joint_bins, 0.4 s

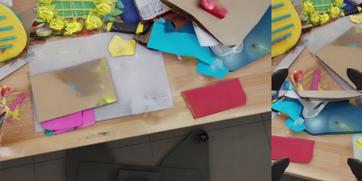R joints -129 -75 149 -121 7 29 73, 251 -403 140, 74 33 -59, 39 -92 -2, 82. L joints 131 -70 -148 -120 -9 28 -70, 268 401 143, 72 -35 -60, -45 -89 -2, 82. Camera 142 -3 893, 23 1 -97, 0 -100 -1

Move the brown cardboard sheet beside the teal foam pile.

128 128 128 128 128 128 128 255 137 190 154 140 115 126 143 255
